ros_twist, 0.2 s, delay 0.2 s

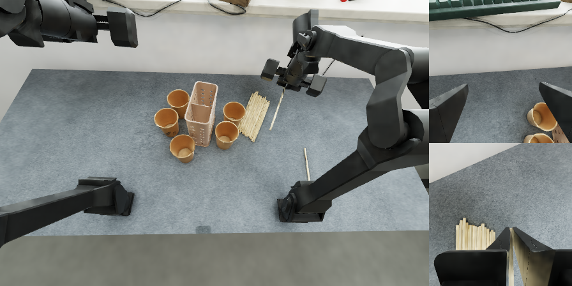R 405 -259 101, 36 -16 -92, -38 -93 1, 2. L 354 247 286, 75 -2 -66, -2 -100 1, 86. Camera -27 -2 546, 41 -3 -91, 4 -100 5

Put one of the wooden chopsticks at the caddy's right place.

right_twist: {linear: {x: -0.160, y: -0.115, z: -0.036}, angular: {x: 0.01, y: 0.07, z: 0.26}}
right_gripper: {position: 0.000}
left_twist: {linear: {x: 0.000, y: 0.000, z: 0.000}, angular: {x: 0.00, y: 0.00, z: 0.00}}
left_gripper: {position: 0.086}
